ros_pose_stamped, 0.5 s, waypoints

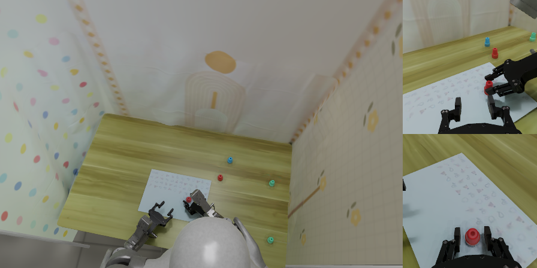R 305 88 37, 50 66 -56, 79 -61 0, 37. L 248 180 89, 83 -50 -25, -52 -85 0, 42. Camera 46 33 1300, 42 3 -91, 10 -99 2
right_pose: {position: {x: 0.3051, y: 0.0878, z: 0.0371}, orientation: {x: -0.794, y: -0.390, z: -0.418, w: 0.207}}
right_gripper: {position: 0.0371}
left_pose: {position: {x: 0.2481, y: 0.1802, z: 0.0894}, orientation: {x: 0.762, y: -0.214, z: 0.588, w: 0.166}}
left_gripper: {position: 0.0424}

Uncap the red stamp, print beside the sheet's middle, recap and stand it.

right_pose: {position: {x: 0.3078, y: 0.0910, z: 0.0379}, orientation: {x: -0.793, y: -0.390, z: -0.420, w: 0.207}}
right_gripper: {position: 0.0000}
left_pose: {position: {x: 0.2491, y: 0.1802, z: 0.0897}, orientation: {x: 0.762, y: -0.214, z: 0.588, w: 0.167}}
